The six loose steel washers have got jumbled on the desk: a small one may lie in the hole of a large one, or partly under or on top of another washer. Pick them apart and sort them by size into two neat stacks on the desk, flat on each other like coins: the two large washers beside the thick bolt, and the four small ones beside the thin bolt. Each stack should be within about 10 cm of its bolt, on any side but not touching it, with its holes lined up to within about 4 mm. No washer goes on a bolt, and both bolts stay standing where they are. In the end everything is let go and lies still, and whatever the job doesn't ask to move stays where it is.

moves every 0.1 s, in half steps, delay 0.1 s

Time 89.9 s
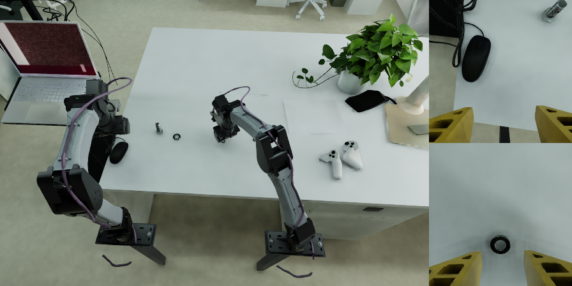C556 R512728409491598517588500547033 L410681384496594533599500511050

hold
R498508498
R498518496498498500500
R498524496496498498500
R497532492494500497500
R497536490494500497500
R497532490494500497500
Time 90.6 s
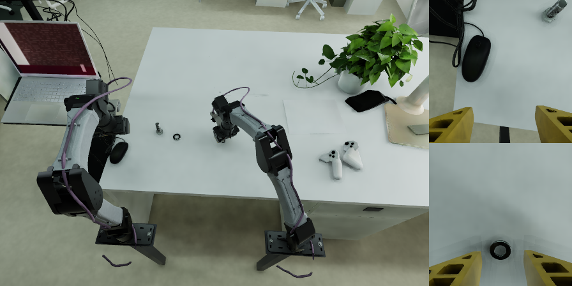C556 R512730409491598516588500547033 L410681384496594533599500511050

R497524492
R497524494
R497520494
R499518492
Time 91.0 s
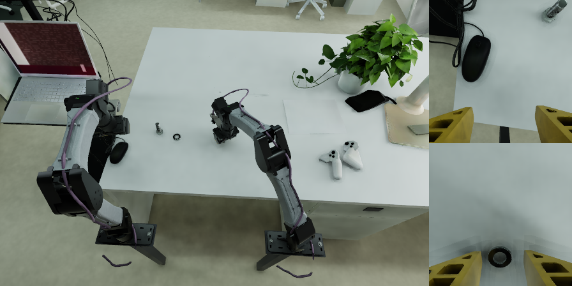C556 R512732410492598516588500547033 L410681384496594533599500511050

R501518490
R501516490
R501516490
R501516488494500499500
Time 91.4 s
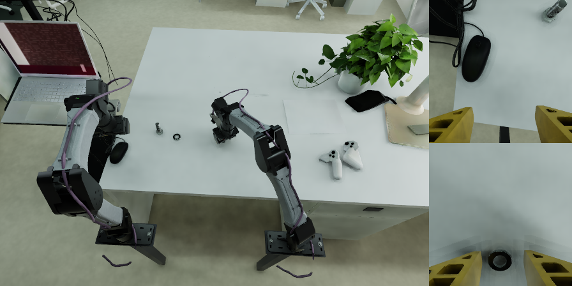C556 R511732410491598516588500547033 L410681384496594533599500511050

R503516490494500499500
R503514490
R501510490
R501510490
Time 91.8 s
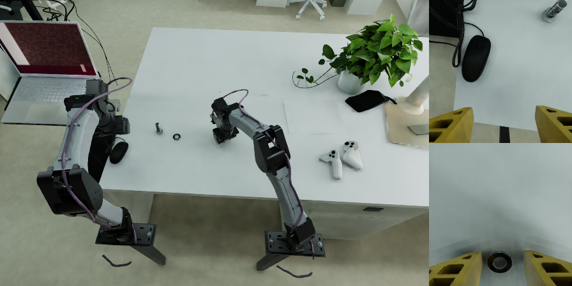C556 R511733410492598516588500547033 L410681384496594533599500511050

R501510492
R501510492
R503510492
R503510492
R503510492
R503510492
R503508492
R503508492
R503508492498500498479
R503508492498500498479
R503508492496500498489
R503510492496500496495
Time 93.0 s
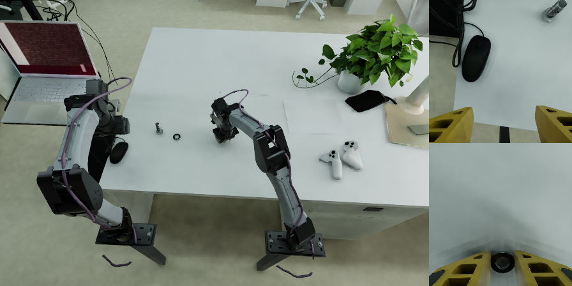C556 R511733410491598516588500547018 L410681384496594533599500511050

R503508494496500496495
R503508494496500496495
R500490498500500500505
R498472502504500502500
R495446507511500505500
R493418513515500509500
R491420511515500509500
R491420513515500509500
R492422517517500508500
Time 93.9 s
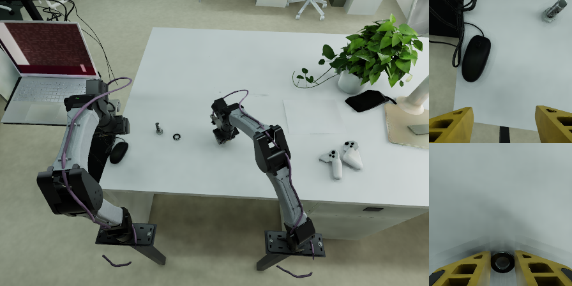C556 R512733409492599514588500547018 L410681384496594533599500511050

R490420519517500510500
R490420521517500510500
R490420521519500510500
R490424523519500510500
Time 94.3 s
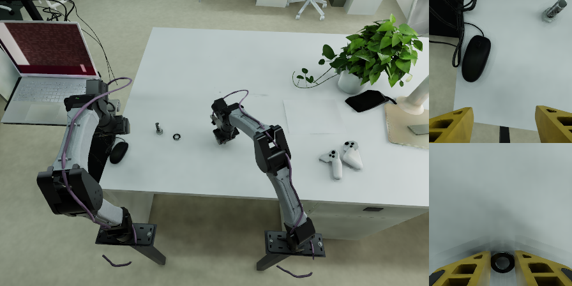C556 R512732408492599514588500547018 L410681384496594533599500511050

R490434521517500508500
R492458519513500507500
R493484513506500503500
R495500511
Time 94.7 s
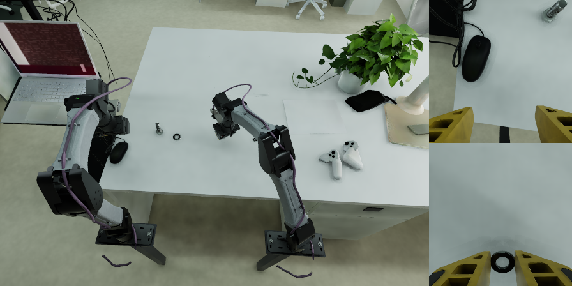C556 R511723410489597521588500547018 L410681384496594533599500511050

R497502508
R497502506
R498504504
R500508502
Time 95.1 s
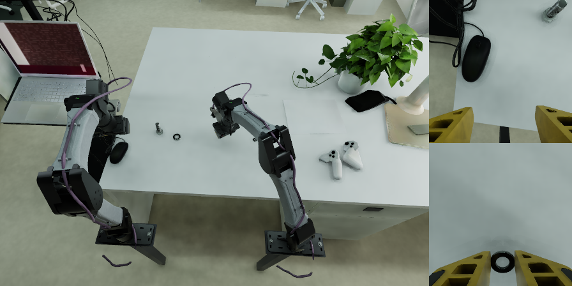C556 R510722411488597522588500547018 L410681384496594533599500511050

R500508500
R500510500
R502512498
R502512498
R502512498
R502512498
R502512498
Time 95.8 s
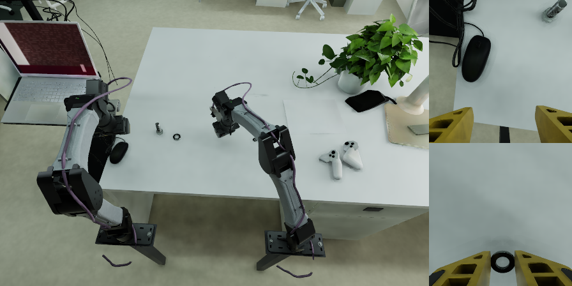C556 R510722411488597523588500547018 L410681384496594533599500511050

R502508498
hold
hold
hold
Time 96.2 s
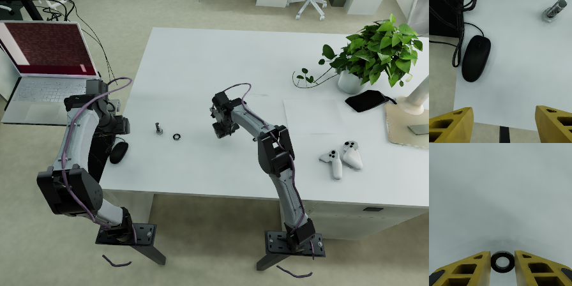C556 R510723411488597522588500547018 L410681384496594533599500511050

R549500509498510498500
R657500522496532496500
R757502518492552497500
R725486513494544497500
R674456512504536500500
R561444510512510503500
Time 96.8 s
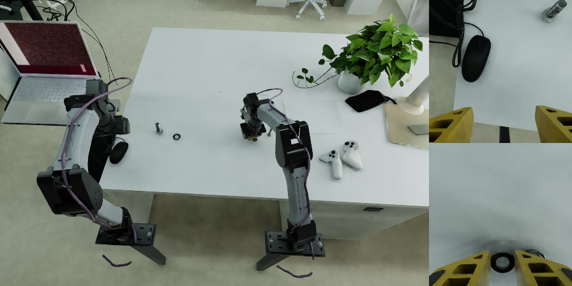C556 R542730412496599514597500525018 L410681384496594533599500511050

R497454492510496503500
R487464493508494503500
R491470495506496501500
R496470496506496501500
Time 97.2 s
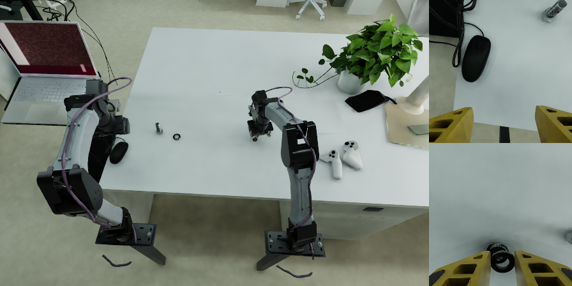C556 R550727413497599517598499519018 L410681384496594533599500511050

R496468496506496501500
R496470498506496501500
R496478500
R498492498
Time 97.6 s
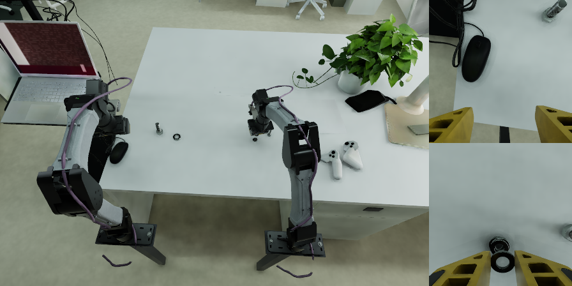C556 R550723413497598520598499520018 L410681384496594533599500511050

R500504496
R500508496
R500504500
hold
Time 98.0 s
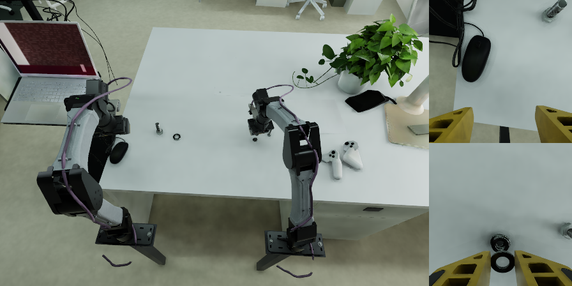C556 R549723413496598520598499521018 L410681384496594533599500511050

hold
R500514500496502500500
R500524498
R500530498494502499500
R500536496492502499500
R499542494490502499500
R499548494490502499500
R499552494488502497500
R499552494488502497500
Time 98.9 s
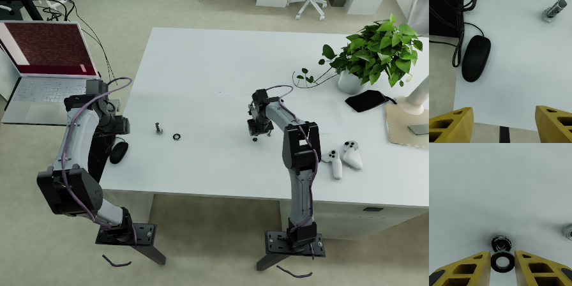C556 R549724413496598519598500521018 L410681384496594533599500511050

R501546494490502497500
R502534498492502499500
R502526498494502499500
R502526498
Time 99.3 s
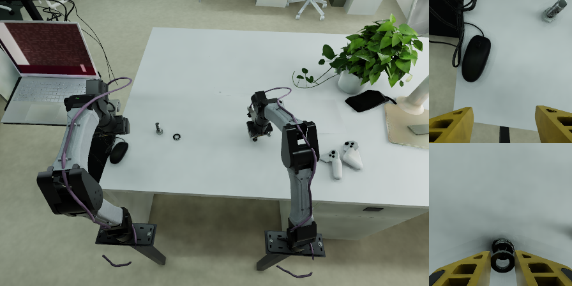C556 R549727412497599517598500521018 L410681384496594533599500511050

R502526500
R502526500
R502522500
R502512500
hold
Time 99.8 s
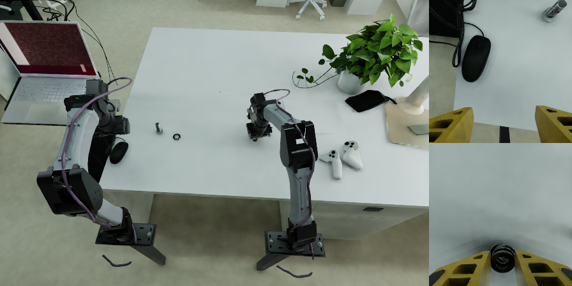C556 R549730412497599514598500521018 L410681384496594533599500511050

R500496502
hold
hold
hold
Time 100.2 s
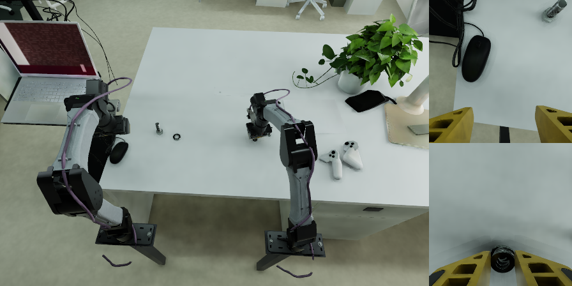C556 R549730412497599514598500521018 L410681384496594533599500511050

R502502498
R502504498
R500506498
R500506498
R502506498500500500514
R500504498500500500506
R500504498
R500504498
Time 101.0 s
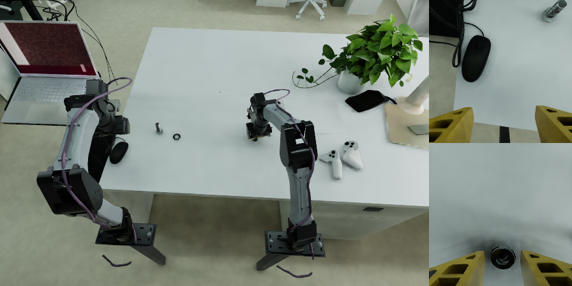C556 R549730412497599514598500521026 L410681384496594533599500511050

R500504498
R502506498
R502504498
R500488498
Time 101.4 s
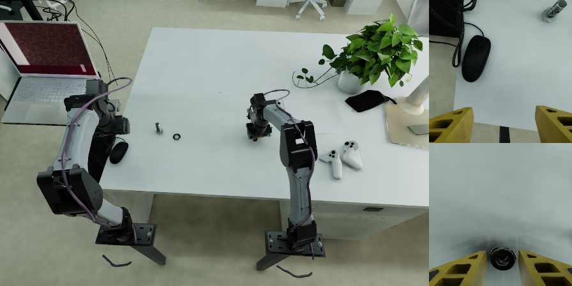C556 R549731412497599514598500521025 L410681384496594533599500511050

R500472500
R500446500500500500508
R500422502500500500508
R499402506502500500505
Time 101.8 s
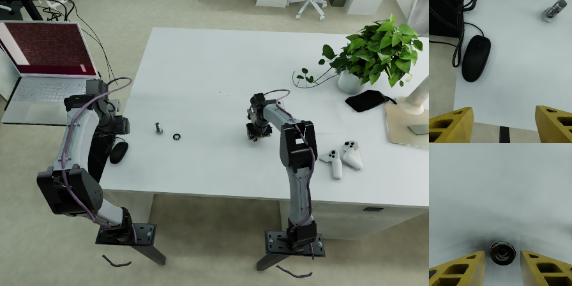C556 R549730411497599513598500521027 L410681384496594533599500511050

R500396502
R501422494
R503446488
R503466486
